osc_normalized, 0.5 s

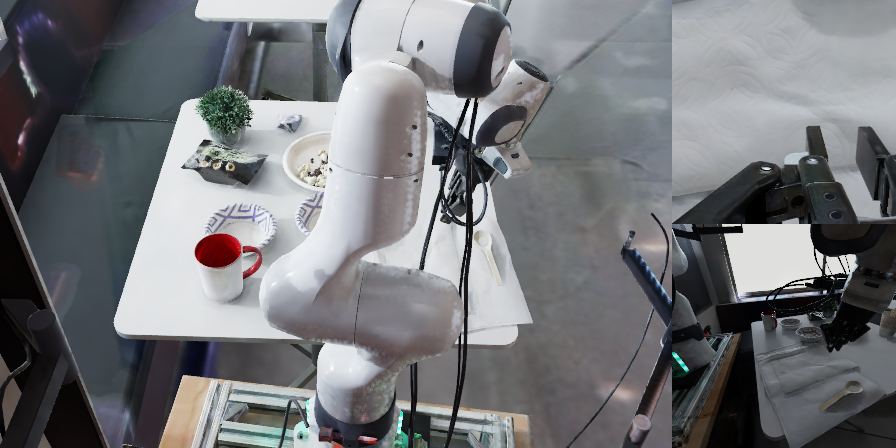R 479 -136 94, -8 29 -95, 100 1 -8, 23. Camera -565 -30 1063, 71 8 -70, 13 -99 1

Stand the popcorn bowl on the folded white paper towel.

[0.059, 0.151, 0.017, 0.180, -0.133, 0.530, 0.46]
